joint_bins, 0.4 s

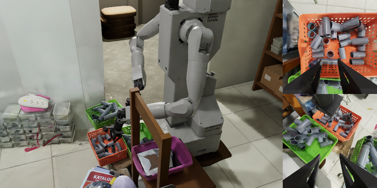R joints -31 -43 89 106 -60 -24 -34, 378 -3 207, 48 39 -79, 68 -74 5, 54. L joints 17 27 -49 -76 79 32 -49, 549 147 124, 37 5 -93, 12 -99 -1, 43. Torso joints -533. Base. Camera 791 1456 1411, -27 -78 -56, -95 32 0

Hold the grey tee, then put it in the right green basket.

128 128 128 128 128 128 128 155 127 124 132 133 123 129 132 127 128 128 128 128
